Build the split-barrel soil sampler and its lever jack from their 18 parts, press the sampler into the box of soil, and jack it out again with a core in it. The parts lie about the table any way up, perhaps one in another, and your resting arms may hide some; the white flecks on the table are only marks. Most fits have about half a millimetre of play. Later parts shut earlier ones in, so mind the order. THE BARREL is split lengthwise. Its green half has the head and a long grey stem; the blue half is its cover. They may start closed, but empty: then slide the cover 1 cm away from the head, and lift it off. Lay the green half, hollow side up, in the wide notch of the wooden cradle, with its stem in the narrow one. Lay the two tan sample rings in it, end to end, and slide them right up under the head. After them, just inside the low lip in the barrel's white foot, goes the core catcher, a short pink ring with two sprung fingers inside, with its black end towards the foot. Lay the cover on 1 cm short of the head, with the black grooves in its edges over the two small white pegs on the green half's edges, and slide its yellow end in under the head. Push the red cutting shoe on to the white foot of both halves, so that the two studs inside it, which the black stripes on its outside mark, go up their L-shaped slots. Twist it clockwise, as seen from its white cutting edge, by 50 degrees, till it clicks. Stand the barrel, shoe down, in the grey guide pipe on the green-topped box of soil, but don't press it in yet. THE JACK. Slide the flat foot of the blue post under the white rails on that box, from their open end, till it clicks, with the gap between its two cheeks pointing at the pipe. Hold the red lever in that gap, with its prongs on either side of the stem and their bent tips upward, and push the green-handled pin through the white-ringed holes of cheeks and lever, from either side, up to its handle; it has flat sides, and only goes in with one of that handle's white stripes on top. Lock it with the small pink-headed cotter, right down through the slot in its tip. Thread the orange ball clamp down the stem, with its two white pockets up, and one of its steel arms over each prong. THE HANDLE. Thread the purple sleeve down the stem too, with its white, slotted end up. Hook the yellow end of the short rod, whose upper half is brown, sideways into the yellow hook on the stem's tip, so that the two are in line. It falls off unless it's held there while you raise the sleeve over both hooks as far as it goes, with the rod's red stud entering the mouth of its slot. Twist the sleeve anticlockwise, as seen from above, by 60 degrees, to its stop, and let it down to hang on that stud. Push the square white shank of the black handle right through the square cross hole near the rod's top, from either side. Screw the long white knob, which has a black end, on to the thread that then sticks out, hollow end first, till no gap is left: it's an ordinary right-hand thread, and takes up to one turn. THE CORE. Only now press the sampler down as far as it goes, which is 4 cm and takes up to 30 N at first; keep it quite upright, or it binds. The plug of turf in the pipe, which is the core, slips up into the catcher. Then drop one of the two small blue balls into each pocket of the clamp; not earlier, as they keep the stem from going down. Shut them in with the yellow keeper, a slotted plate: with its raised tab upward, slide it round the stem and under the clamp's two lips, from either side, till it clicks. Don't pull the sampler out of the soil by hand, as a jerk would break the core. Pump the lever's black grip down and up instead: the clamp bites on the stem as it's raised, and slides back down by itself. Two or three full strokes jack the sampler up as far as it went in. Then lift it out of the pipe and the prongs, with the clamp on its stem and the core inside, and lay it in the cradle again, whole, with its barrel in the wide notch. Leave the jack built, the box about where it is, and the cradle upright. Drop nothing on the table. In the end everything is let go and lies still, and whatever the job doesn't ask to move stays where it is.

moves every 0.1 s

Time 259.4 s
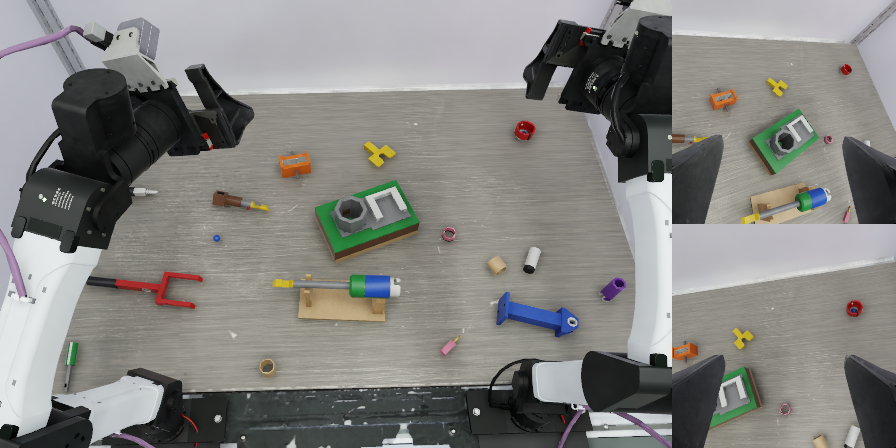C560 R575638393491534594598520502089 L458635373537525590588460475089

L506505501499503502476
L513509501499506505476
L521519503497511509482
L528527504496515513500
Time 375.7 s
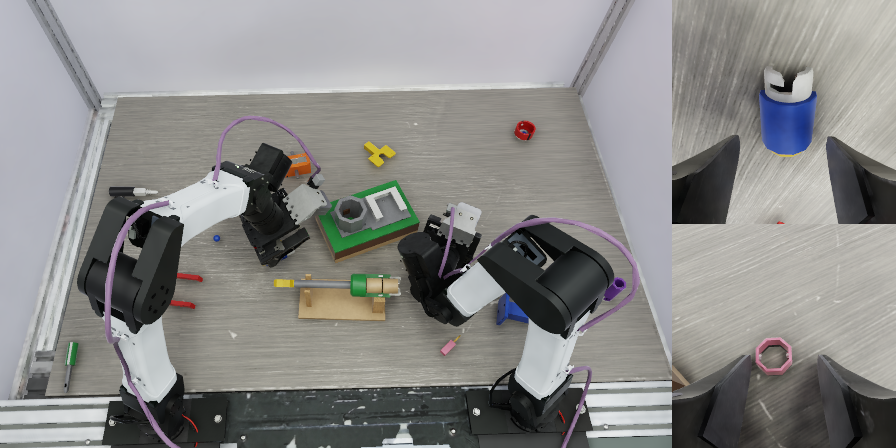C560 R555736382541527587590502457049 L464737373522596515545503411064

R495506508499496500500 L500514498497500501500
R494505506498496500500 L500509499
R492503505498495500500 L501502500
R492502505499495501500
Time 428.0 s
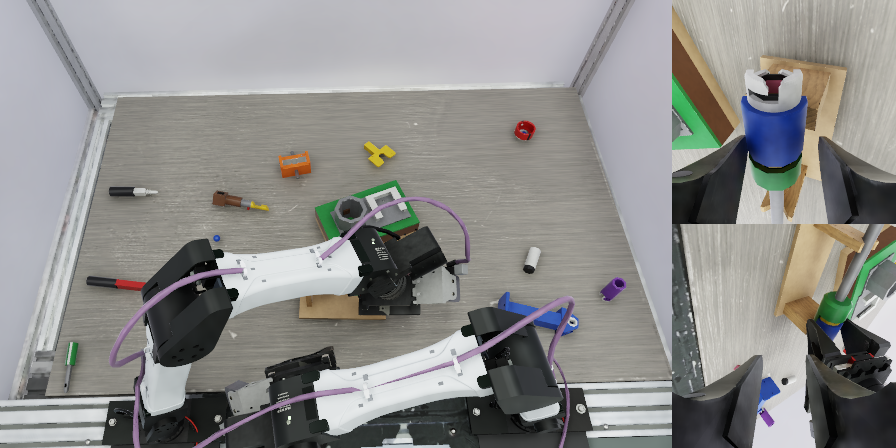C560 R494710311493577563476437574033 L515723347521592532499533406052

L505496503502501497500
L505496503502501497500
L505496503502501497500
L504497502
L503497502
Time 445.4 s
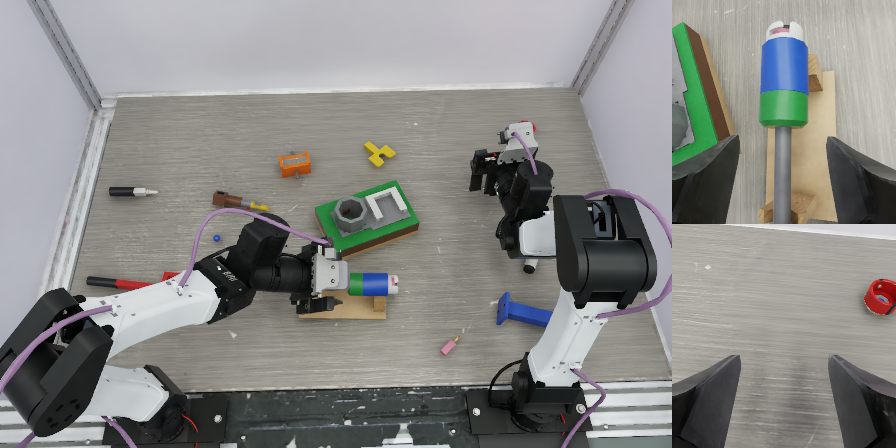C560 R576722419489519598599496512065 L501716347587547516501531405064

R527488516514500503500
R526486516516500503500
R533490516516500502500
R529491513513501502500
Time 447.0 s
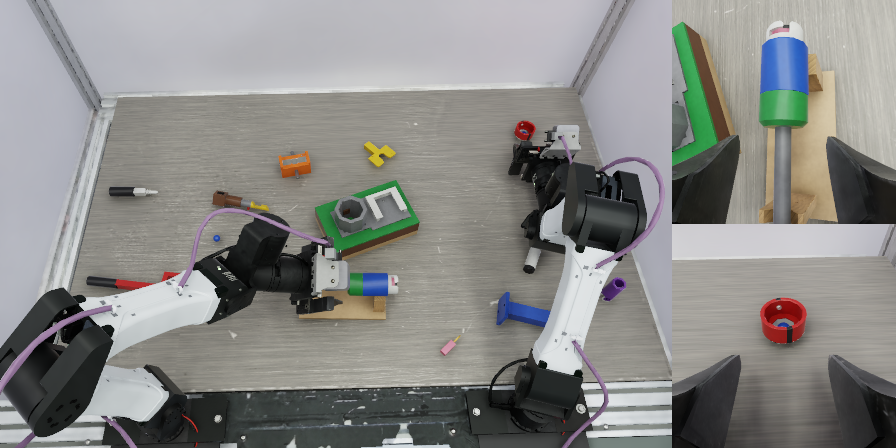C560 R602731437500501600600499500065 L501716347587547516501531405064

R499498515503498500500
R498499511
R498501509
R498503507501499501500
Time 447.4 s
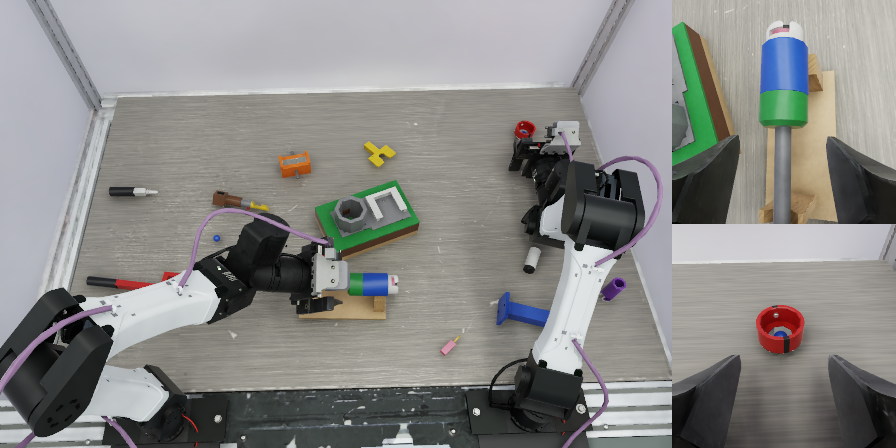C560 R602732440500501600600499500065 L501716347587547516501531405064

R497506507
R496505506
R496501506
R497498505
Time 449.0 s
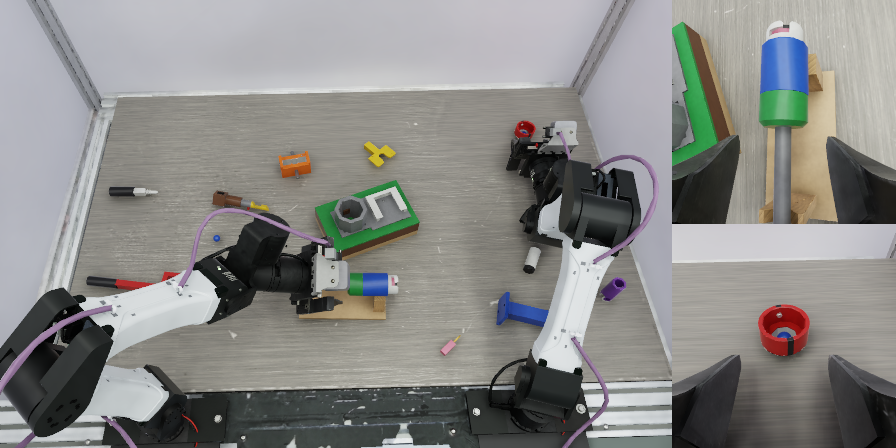C560 R602733441499500600600500501065 L501716347587547516501531405064

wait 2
R501497508500501499500
R502494514
R503494514
R502503514
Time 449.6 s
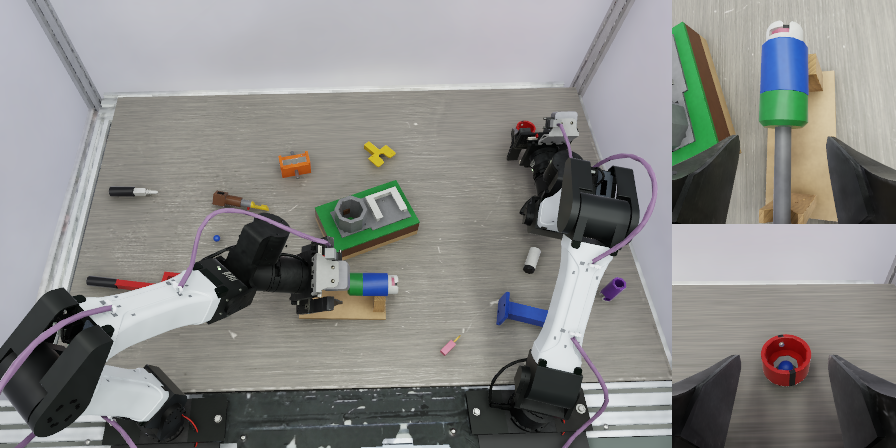C560 R601729445498496600600499502065 L501716347587547516501531405064

R503513511495502500500
R503515510495502500500
R502517508494502500500
R503518506494502500500
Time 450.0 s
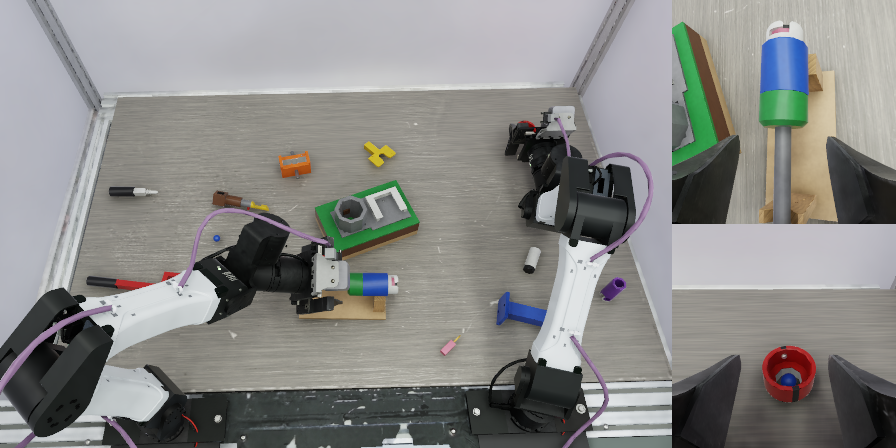C560 R600729449497496600600499503065 L501716347587547516501531405064

R504517506494502500500
R505515505495503500500
R504517503494503500500
R504518502494503500500
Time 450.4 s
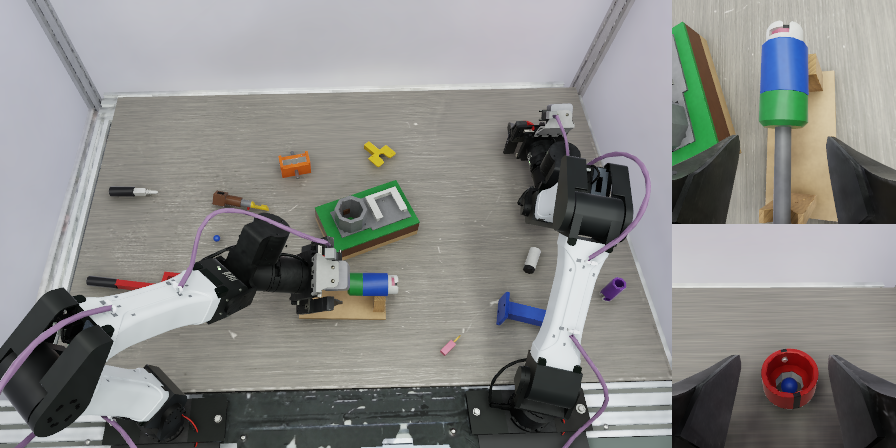C560 R600731451496498600600499504065 L501716347587547516501531405064

R504517501494503500500
R505516500495503500500
R505513498496503500500
R505511498496503500500
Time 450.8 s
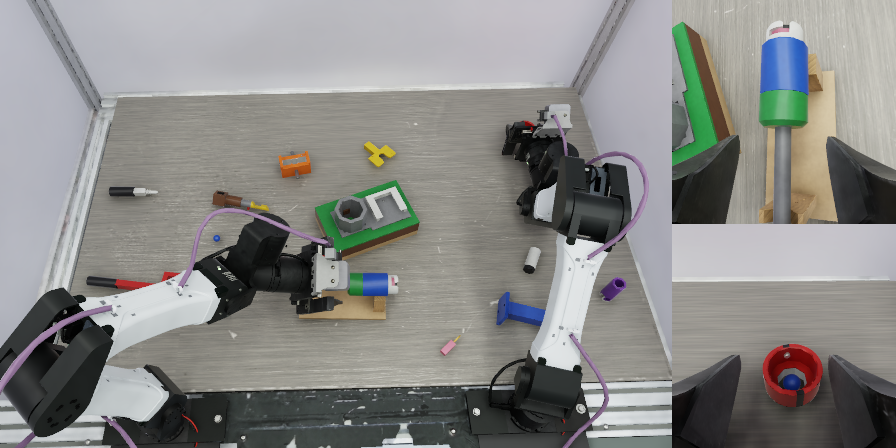C560 R600732451496499600600500504065 L501716347587547516501531405064

R506510498496503500500
R506509499497503500500
R505508499497503499500
R504506499498502499500
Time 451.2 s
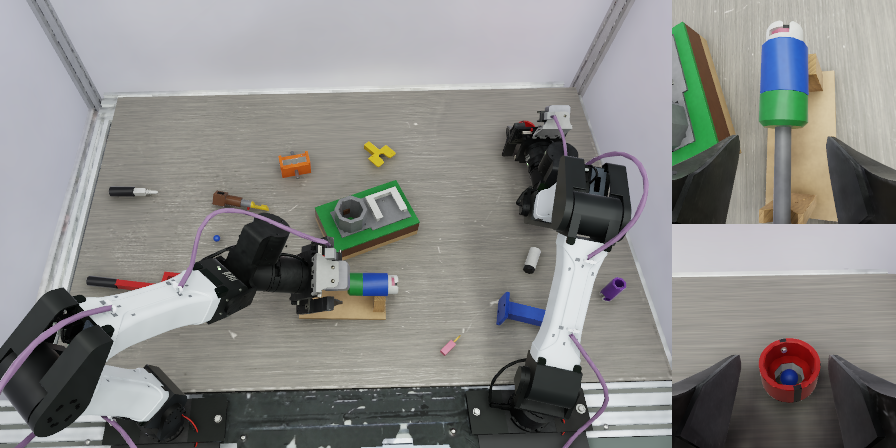C560 R601734451498501600600500502065 L501716347587547516501531405064

R503504499
R502502500
hold
R500500500500500500466
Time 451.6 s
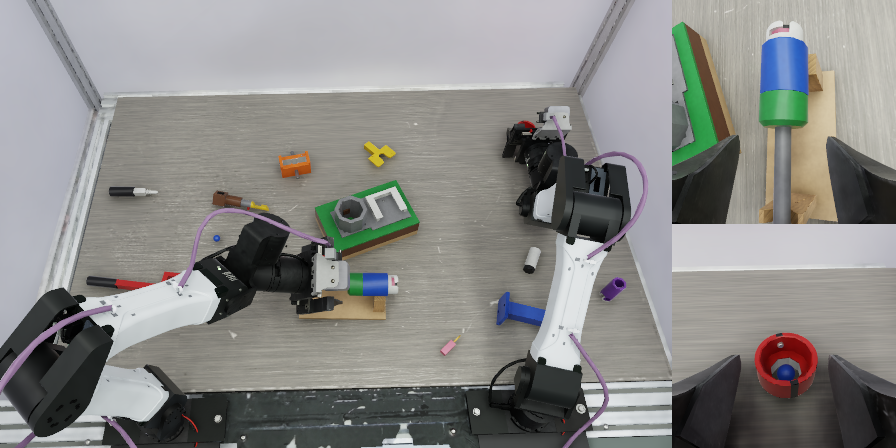C560 R601735451499503600600499501061 L501716347587547516501531405064

R500499500500500500466
R500498500500500500475
R500498500501500500490
R500498500501500500490
R500498500500500500490
R500498500
R500498500
R500498500
R500498500
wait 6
R502496500
R504494499
R504491499
R503487499
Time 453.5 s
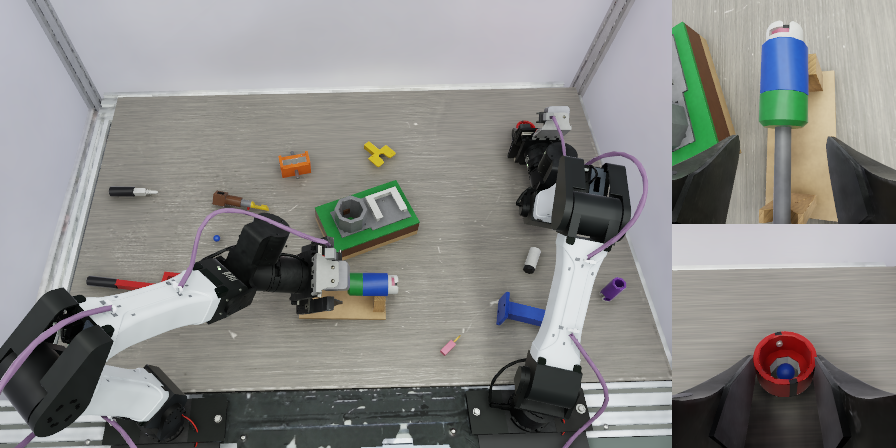C560 R601735451499503600600499501042 L501716347587547516501531405064

R501484500
R501480500
R499477500
R497473501503499499490
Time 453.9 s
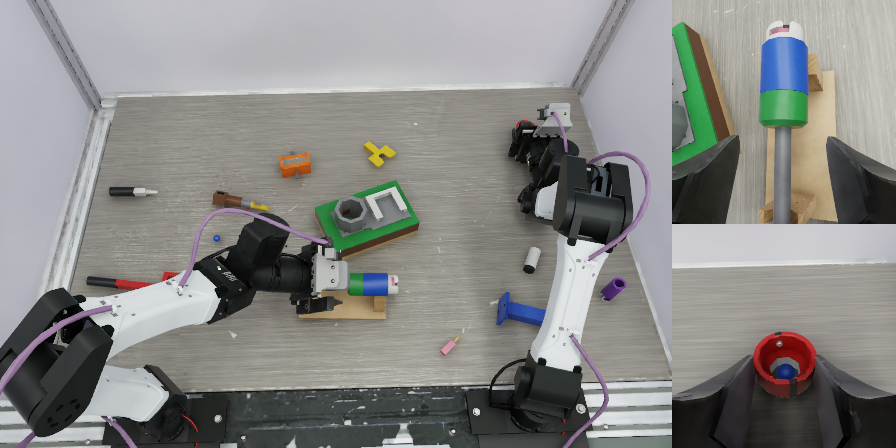C560 R601734451499506600600500501042 L501716347587547516501531405064

R494472501502499499490
R492474500500499499490
R482478498495497498490
R471483497490495497490
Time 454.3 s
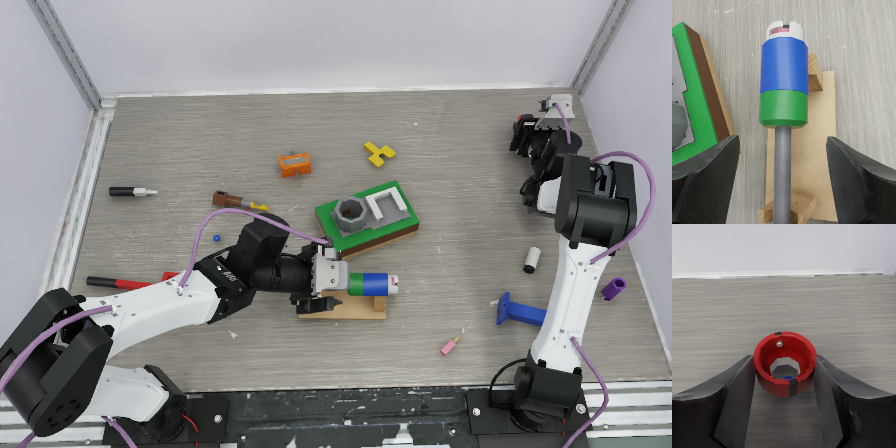C560 R599730451498509600600499502042 L501716347587547516501531405064

R462489494486493496490
R458495491484492496490
R460501486482492495490
R464506482481492495490
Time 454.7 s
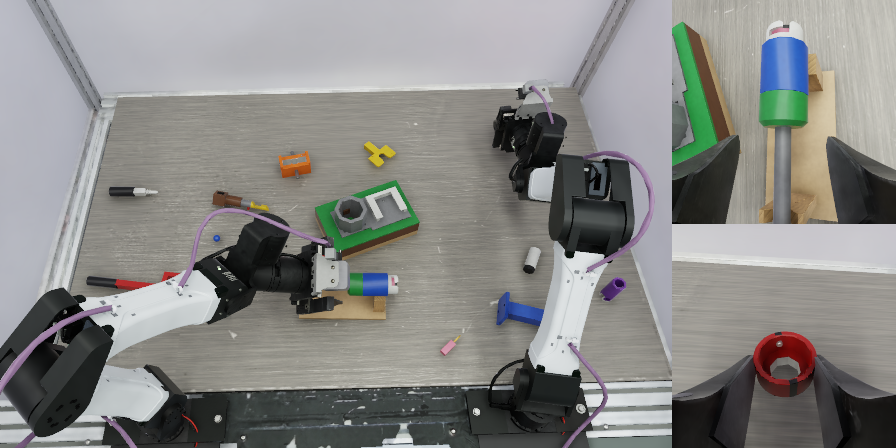C560 R588727450491521597599497510042 L501716347587547516501531405064

R467507478481492495490
R467507476482492494490
R468505474483492494490
R468504472483491494490
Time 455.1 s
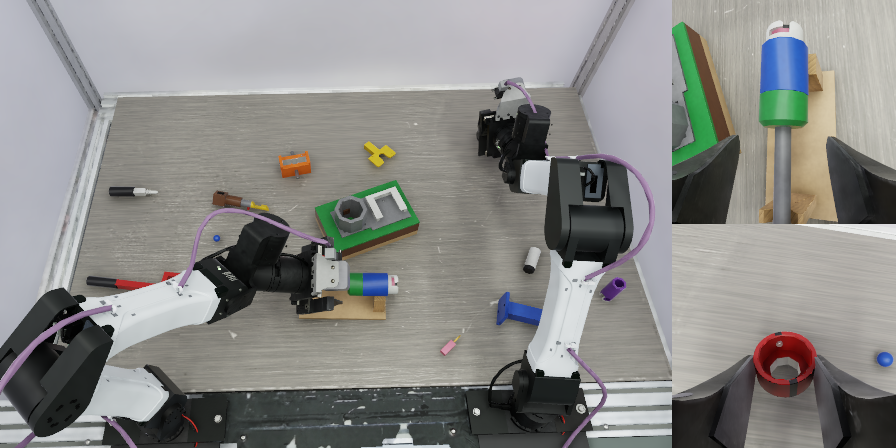C560 R577730443485541590598493520042 L501716347587547516501531405064

R469503469484491494490
R471503467484491494490
R473501466485491494490
R474502464485491494490
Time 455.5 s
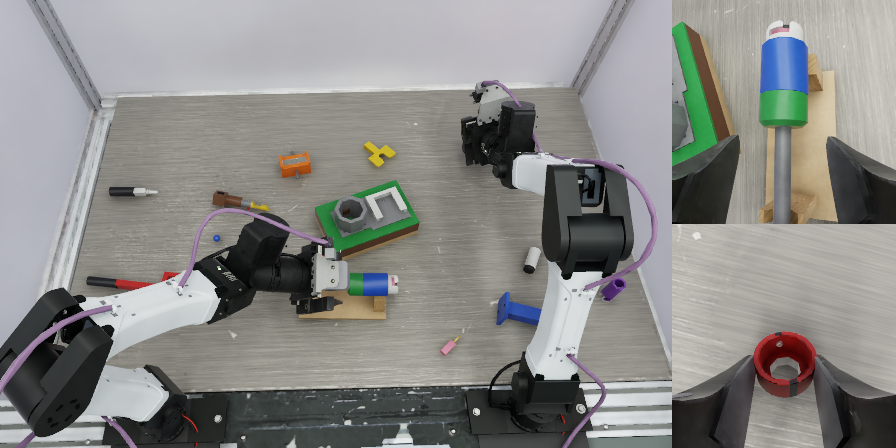C560 R568730435480554581595491530042 L501716347587547516501531405064

R475502462485491494490
R477502461484491494490
R478502459484490494490
R480501459485490494490
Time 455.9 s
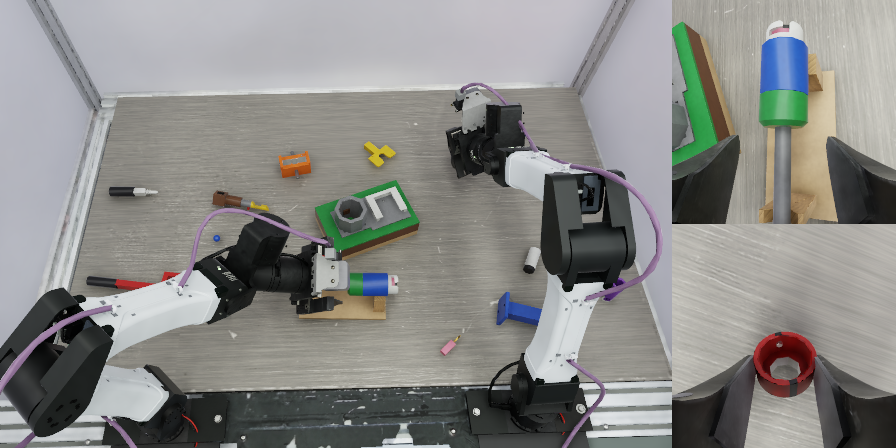C560 R562730425477567571591490539042 L501716347587547516501531405064

R481499458486490494490
R482497458486490494490
R483496457486490494490
R485498456486490494490
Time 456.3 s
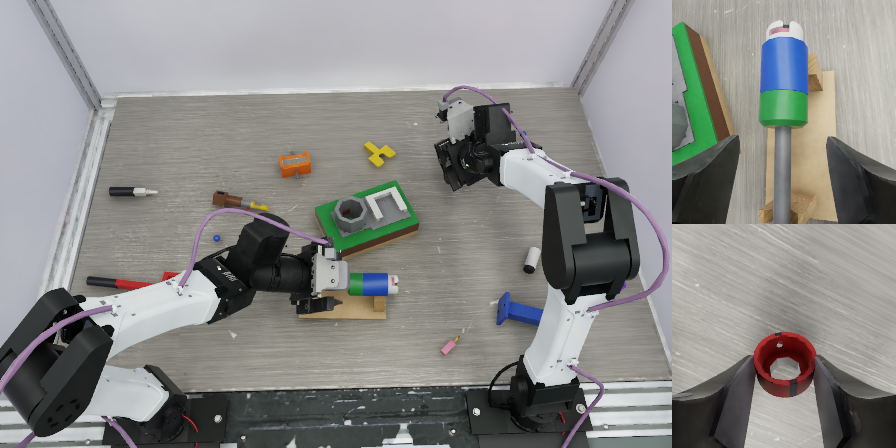C560 R556729414475576560587490549042 L501716347587547516501531405064

R486497456487491495490
R487495457487490495490
R488493457487490495490
R489494456487490494490
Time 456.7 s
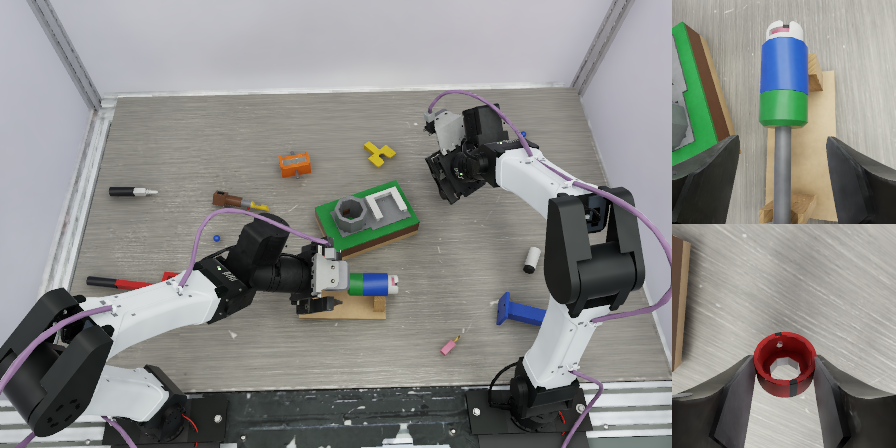C560 R553727403475584548581491558042 L501716347587547516501531405064

R490493456487490494490
R491492457487489494490
R492491457487489494490
R493490457487489494490
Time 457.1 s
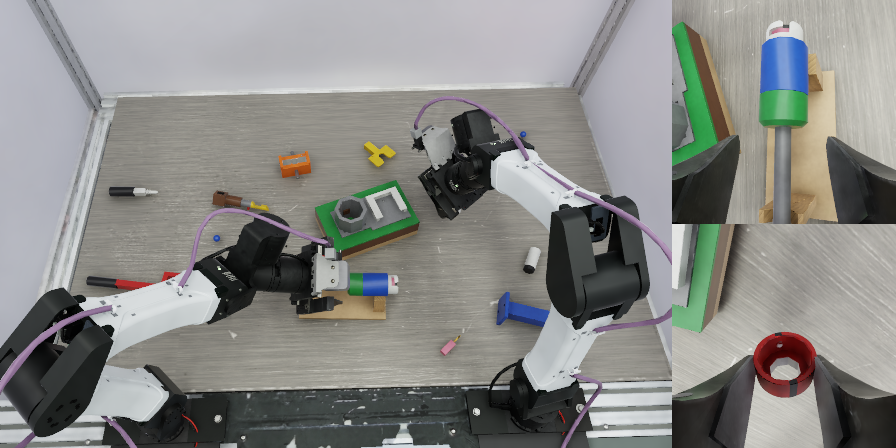C560 R550726392476590535575494566042 L501716347587547516501531405064

R493490456486488494490
R494489456486488494490
R494490455485487493490
R495491454483486492490
